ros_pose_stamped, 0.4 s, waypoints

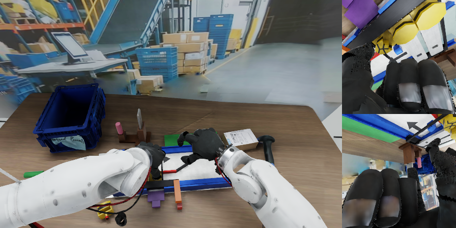R 438 -59 145, 5 74 -67, -96 -16 -24, 35, tips -19 -118 192, -14 -170 192, -19 -128 102, 4 -122 105, 16 -120 95. L 410 43 80, -13 -18 -97, 99 4 -14, 45, tips -26 106 196, -27 168 200, -21 118 118, -1 113 120, 10 115 110. Camera 85 -14 684, 70 -1 -71, -2 -100 -1
right_pose: {position: {x: 0.4384, y: -0.0590, z: 0.1449}, orientation: {x: -0.726, y: 0.554, z: 0.227, w: 0.339}}
right_gripper: {position: 0.0352}
right_thumb: {thumb_x: -0.0187, thumb_y: -0.1182, thumb_z: 0.1918}
right_index: {index_x: -0.0141, index_y: -0.1697, index_z: 0.1925}
right_middle: {middle_x: -0.0189, middle_y: -0.1277, middle_z: 0.1022}
right_ring: {ring_x: 0.0040, ring_y: -0.1219, ring_z: 0.1050}
right_little: {little_x: 0.0162, little_y: -0.1202, little_z: 0.0948}
left_pose: {position: {x: 0.4097, y: 0.0431, z: 0.0798}, orientation: {x: 0.686, y: 0.719, z: -0.111, w: 0.016}}
left_gripper: {position: 0.0455}
left_thumb: {thumb_x: -0.0262, thumb_y: 0.1062, thumb_z: 0.1957}
left_index: {index_x: -0.0270, index_y: 0.1676, index_z: 0.2000}
left_middle: {middle_x: -0.0207, middle_y: 0.1183, middle_z: 0.1185}
left_ring: {ring_x: -0.0014, ring_y: 0.1135, ring_z: 0.1200}
left_little: {little_x: 0.0099, little_y: 0.1148, little_z: 0.1102}

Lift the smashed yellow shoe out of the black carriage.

right_gripper: {position: 0.0373}
right_thumb: {thumb_x: -0.0182, thumb_y: -0.1182, thumb_z: 0.1918}
right_index: {index_x: -0.0135, index_y: -0.1689, index_z: 0.1922}
left_pose: {position: {x: 0.4069, y: 0.0386, z: 0.0440}, orientation: {x: 0.686, y: 0.719, z: -0.112, w: 0.013}}
left_gripper: {position: 0.0272}
left_thumb: {thumb_x: -0.0222, thumb_y: 0.1099, thumb_z: 0.1950}
left_index: {index_x: -0.0224, index_y: 0.1612, index_z: 0.1981}
left_ring: {ring_x: -0.0014, ring_y: 0.1135, ring_z: 0.1199}
